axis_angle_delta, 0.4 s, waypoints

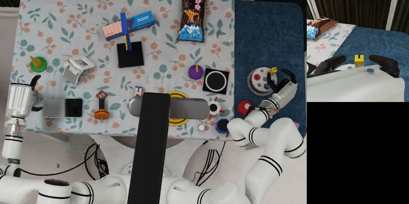R 472 -453 111, 89 31 -32, 32 -95 -3, 41, tips -3 70 131, -2 133 137, -12 91 82, -30 90 78, -49 95 76. L 350 408 132, 44 -40 -80, 88 1 48, 105, tips 14 36 132, 14 156 141, 22 87 83, 39 88 76, 57 95 71. Camera 70 -19 1449, 20 1 -98, 5 -100 0

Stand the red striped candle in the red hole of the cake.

right position: -1.5 0.6 3.8; rotation: 0.22 0.74 -0.63 17.7; gripper: 4.7; thumb: 0.0 0.0 0.0; index: 0.0 0.0 0.0
